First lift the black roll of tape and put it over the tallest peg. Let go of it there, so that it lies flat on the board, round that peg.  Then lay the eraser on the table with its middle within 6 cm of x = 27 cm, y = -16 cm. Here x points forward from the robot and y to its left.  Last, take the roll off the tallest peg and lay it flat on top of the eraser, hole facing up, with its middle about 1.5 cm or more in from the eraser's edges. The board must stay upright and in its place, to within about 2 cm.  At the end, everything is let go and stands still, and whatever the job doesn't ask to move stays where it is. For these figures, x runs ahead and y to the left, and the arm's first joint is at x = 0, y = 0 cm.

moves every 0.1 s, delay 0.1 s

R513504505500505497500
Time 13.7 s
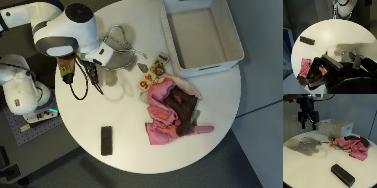C574 R454712334490599487467509594087e347640308

R525508509500511494500
R538512514500516492495
R544515516500519491495
R541514515500518492500
R542514515500519492500
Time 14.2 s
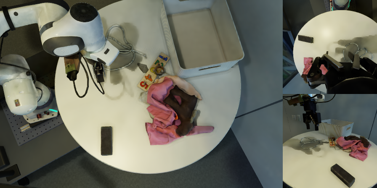C574 R463715337497599488480511597082e351638310

R545512516500520491500
R541509515500518492500
R544509516500518492495
R546509517500519491495
R543508515500518492500
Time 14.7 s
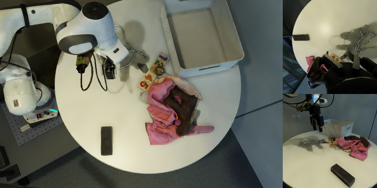C574 R477721343505599488503512599079e360635316

R545509514500519492500
R548510514500519491500
R545508512499518492500
R547509512499518491495
R549510513498519491495
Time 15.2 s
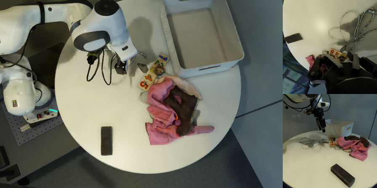C574 R490725349513598488526509596076e371632321

R546509511499517491500
R548510512499518491500
R547510512499517491500
R545508511499517491500
R535506509499512494500
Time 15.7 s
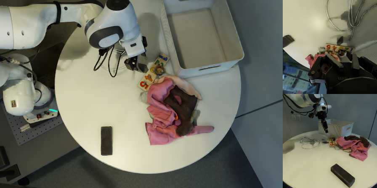C574 R504730353520597484546505588072e382632325

R531504507499510495494
R528502506499509495494
R527501505499509494500
R524501505499508495500
R521501504499507496500
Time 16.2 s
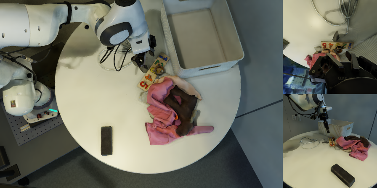C574 R512732356523595480557503582066e391632327

R520501503500506496500
R519500503500505496500
R519500503500505496500
R518500503499505496500
R515500502499504497500
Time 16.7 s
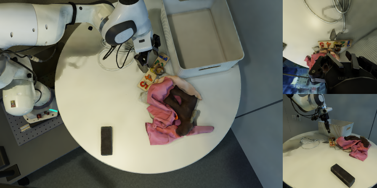C574 R516733358525595479562501578066e395633328

R512499501499502498500
R510498500
R509497500
R508497499
R508497499
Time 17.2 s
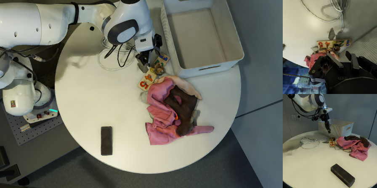C574 R518734358525594478564501577066e397633328

R507498499
R505499500
R502500500
hold
hold
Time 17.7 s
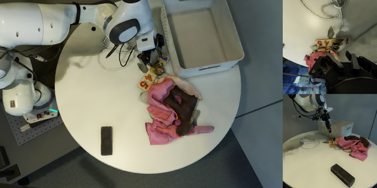C574 R520733358526594478564500577066e398634329

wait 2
R504508496501501500500
R508515494
R509517493
R510520493501501501500
R510518494
R510515495502500501500
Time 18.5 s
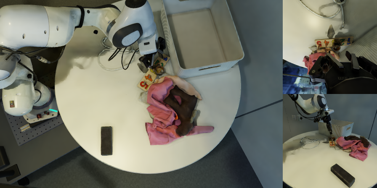C574 R522738356525594478565501576066e401634329

R510512495
R509510496
R507509496
R507509496501500501500
R507508496
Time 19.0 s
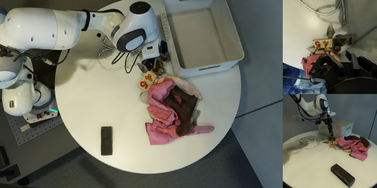C574 R524742355524595479566500575066e405636329

R507507496
R505505497
R504503498
R503501499
R502500499
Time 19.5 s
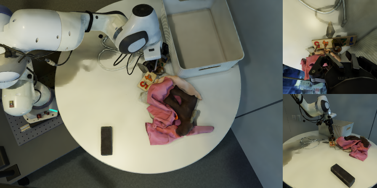C574 R525744354523595479566501575066e407636329

R502500499
R502500499
hold
hold
hold
hold
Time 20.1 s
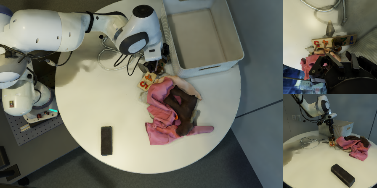C574 R526744353524595479566500575066e407636329

hold
hold
hold
hold
hold
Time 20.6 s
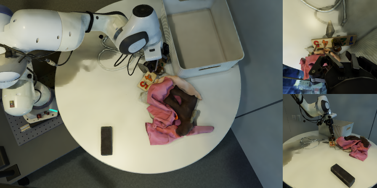C574 R526744354524595479566500576066e408636329

R500506499
R501512499
R501512499
R501515499
R501514499
R501513498
R500511498
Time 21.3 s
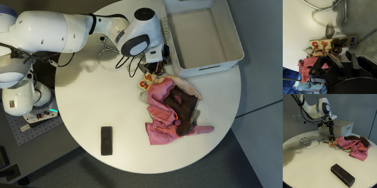C574 R527749354523595480565500576066e410637329

R500511498
R499510498
R499511498
R499509498
R498507499
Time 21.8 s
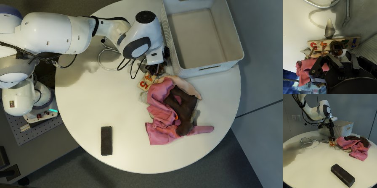C574 R528753354523595480564501577066e412638329

R498504499
R497502499
R497501499
R497501499
R497501499
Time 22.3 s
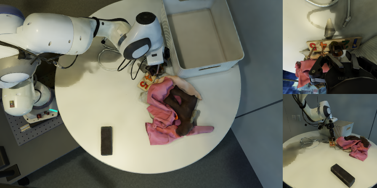C574 R528753353523595480565501576066e413639329

R497500499
R497499500
R498498500
R498498500
R498498499
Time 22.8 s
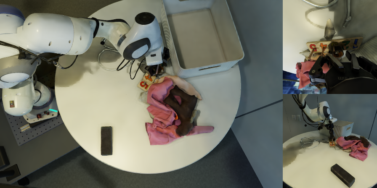C574 R527754353523595479566500575066e413639329

R498498499
R499498499
hold
hold
hold
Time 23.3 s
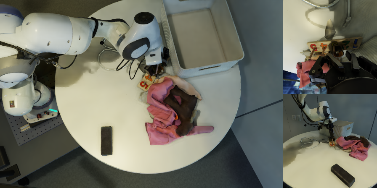C574 R527753353524595479566500575066e412638329

hold
hold
R500500500500500500460
R500500500500500500460
R500500500500500500460
R500500500500500500460
